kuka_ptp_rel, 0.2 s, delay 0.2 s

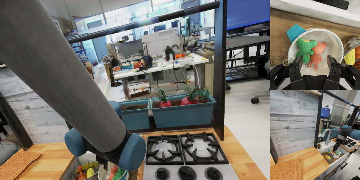R joints -204 23 50 -156 -79 144, 600 -65 137, -4 22 -97, -19 95 23, 54. Camera 246 -323 625, 90 23 -38, 17 -96 -21

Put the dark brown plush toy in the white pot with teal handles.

PTP_REL {A1 0.08, A2 -3.95, A3 5.48, A4 -1.52, A5 0.01, A6 0.08}
GRIP(54.3)
